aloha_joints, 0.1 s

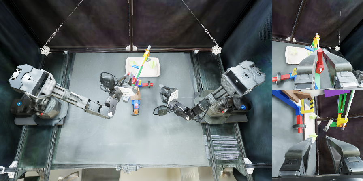R joints 25 6 61 -94 73 77, 82 -161 122, 78 57 -24, 30 0 95, 28. L joints -16 16 17 -90 -83 28, 95 9 252, 92 -39 -8, -30 -81 51, 11. Camera -319 -5 974, 41 -2 -91, -2 -100 2
[-0.283, 0.276, 0.295, -1.578, -1.446, 0.491, 0.18, 0.443, 0.103, 1.064, -1.634, 1.278, 1.350, 0.47]

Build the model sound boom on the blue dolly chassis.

[-0.273, 0.254, 0.349, -1.569, -1.443, 0.285, 0.00, 0.443, 0.103, 1.064, -1.634, 1.278, 1.350, 0.48]
